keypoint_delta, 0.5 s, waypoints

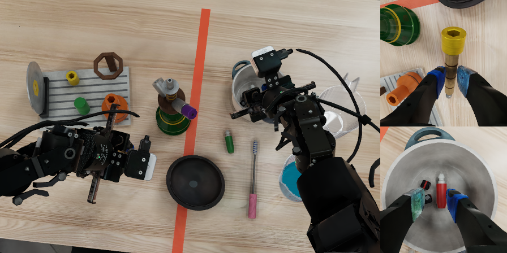R 133 850 352, -22 81 55, 93 0 38, 23. L -111 811 209, 36 91 18, -24 28 -93, 13. Camera 897, 0 95 31, 100 0 0

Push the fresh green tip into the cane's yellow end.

R499456481503502499495503496 L502499498502498513496505488
